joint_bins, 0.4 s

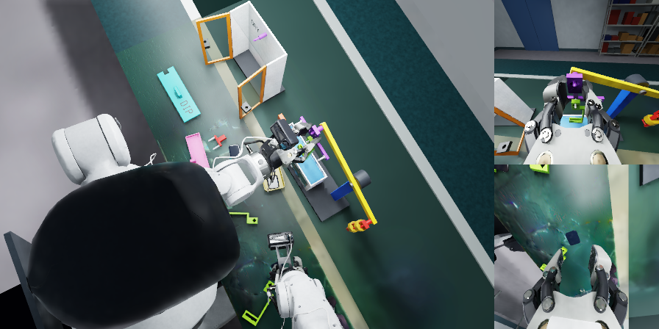R joints 40 -55 -69 -129 -1 9 24, 270 -162 107, 9 24 -97, 95 -32 0, 50. L joints 92 -92 -60 -120 108 30 -25, 472 116 313, 100 9 -1, 9 -100 1, 26. Camera 187 -75 1213, 10 21 -97, 90 -45 0

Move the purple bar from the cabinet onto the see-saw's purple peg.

128 128 128 128 128 128 128 104 127 128 127 131 126 128 130 0
